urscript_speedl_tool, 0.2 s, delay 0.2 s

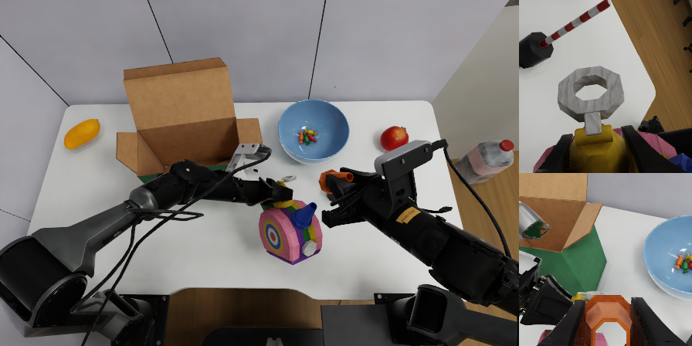R 116 498 209, -48 52 71, 88 22 43, 26. L 26 646 239, 84 54 9, 53 -76 -38, 28. Camera 862, -3 91 41, 100 4 0

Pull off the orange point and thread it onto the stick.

speedl(in_tool([-0.038, 0.095, 0.094, -0.23, -0.30, -0.10]), a=5) # right
rq_move(255) # right
speedl(in_tool([-0.002, -0.002, -0.002, 0.01, 0.00, -0.01]), a=5) # left
rq_move(255) # left
